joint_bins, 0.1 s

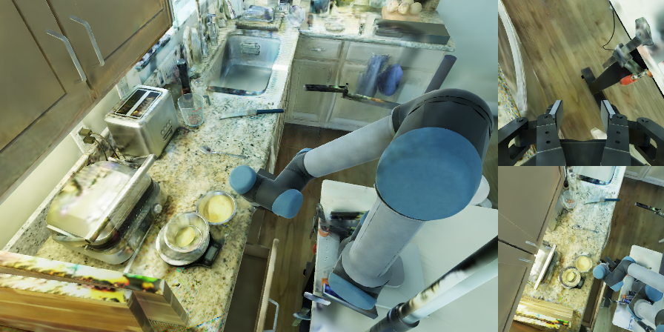R joints -204 -87 140 -134 -114 93, 308 -98 23, -29 -32 -90, -89 45 13, 43. Camera 267 448 873, 15 -64 -75, -97 -23 0

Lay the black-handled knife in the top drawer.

119 134 118 130 127 128 129
